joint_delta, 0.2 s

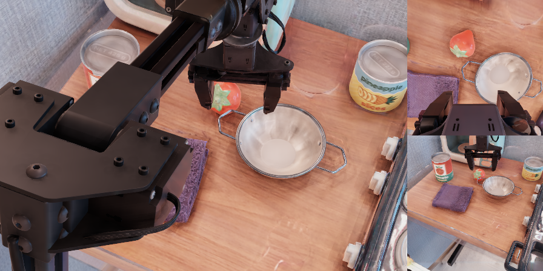R joints 4 19 0 -1 67 -15, 361 18 97, 3 -1 -100, 32 -95 2, 52. Camera -3 -115 599, 50 24 -83, 43 -90 0

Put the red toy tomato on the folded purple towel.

R518564426507523460500
